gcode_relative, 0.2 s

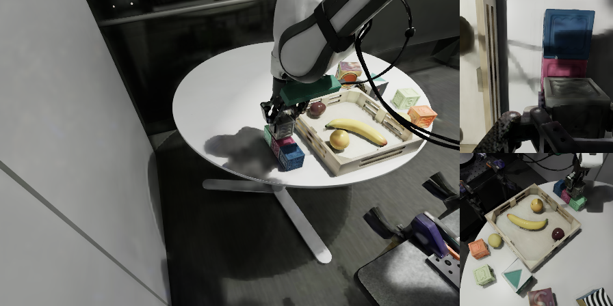R 577 196 94, -2 1 -100, 10 99 1, 54. Camera 147 533 547, 65 -25 -72, -42 -90 -7

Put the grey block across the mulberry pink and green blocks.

G91 G1 X-0.5 Y-0.1 Z0.2 A0.0 B-0.1 C0.2 S15.1
